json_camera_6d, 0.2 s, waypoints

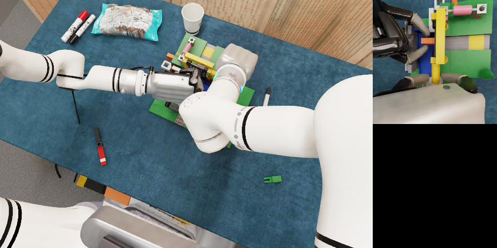R 87 -125 645, -32 25 91, 43 -82 38, 19, tips -4 76 124, -2 120 131, -9 86 77, -27 86 72, -46 90 69. L 20 -131 669, 52 -56 65, 83 51 -22, 15, tips -2 76 133, 0 117 139, 10 86 85, 28 87 81, 46 93 78. Camera 767, 0 -30 -95
{"right": {"position": [0.087, -0.125, 0.645], "rotation": [-0.845, -0.513, -0.152, 0.431, -0.821, 0.376], "gripper": 0.019, "thumb": [-0.004, 0.076, 0.124], "index": [-0.002, 0.120, 0.131], "middle": [-0.009, 0.086, 0.077], "ring": [-0.027, 0.086, 0.072], "little": [-0.046, 0.090, 0.069]}, "left": {"position": [0.020, -0.131, 0.669], "rotation": [0.207, -0.656, -0.726, 0.831, 0.509, -0.223], "gripper": 0.015, "thumb": [-0.002, 0.076, 0.133], "index": [0.000, 0.117, 0.139], "middle": [0.010, 0.086, 0.085], "ring": [0.028, 0.087, 0.081], "little": [0.046, 0.093, 0.078]}}

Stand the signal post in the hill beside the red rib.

{"right": {"position": [0.095, -0.129, 0.629], "rotation": [-0.844, -0.516, -0.147, 0.436, -0.819, 0.373], "gripper": 0.027, "thumb": [-0.004, 0.076, 0.124], "index": [-0.002, 0.120, 0.130], "middle": [-0.009, 0.086, 0.077], "ring": [-0.027, 0.086, 0.072], "little": [-0.046, 0.090, 0.069]}, "left": {"position": [0.007, -0.118, 0.654], "rotation": [0.205, -0.659, -0.724, 0.832, 0.507, -0.226], "gripper": 0.023, "thumb": [-0.002, 0.076, 0.133], "index": [0.000, 0.117, 0.139], "middle": [0.010, 0.086, 0.085], "ring": [0.028, 0.087, 0.081], "little": [0.046, 0.093, 0.078]}}
